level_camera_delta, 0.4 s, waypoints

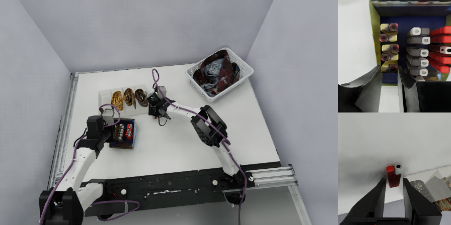R -100 965 548, -26 74 62, -96 -23 -13, 32. L -309 903 379, 5 73 68, 100 0 -7, 23. Camera 987, -1 87 48, 100 2 0

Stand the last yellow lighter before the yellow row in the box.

R501505499499500500501 L501496505503501500489
